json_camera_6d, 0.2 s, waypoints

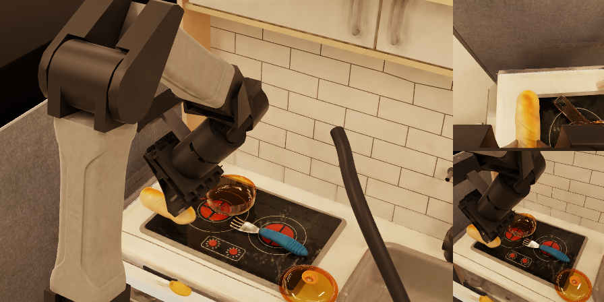R -71 87 1047, -52 43 74, 57 -46 68, 20. Camera 743, 0 -82 -57
{"arm": {"position": [-0.071, 0.087, 1.047], "rotation": [-0.628, -0.778, 0.003, 0.574, -0.461, 0.676], "gripper": 0.020}}

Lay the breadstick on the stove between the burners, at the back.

{"arm": {"position": [-0.045, 0.082, 1.048], "rotation": [-0.565, -0.822, 0.068, 0.674, -0.412, 0.613], "gripper": 0.000}}
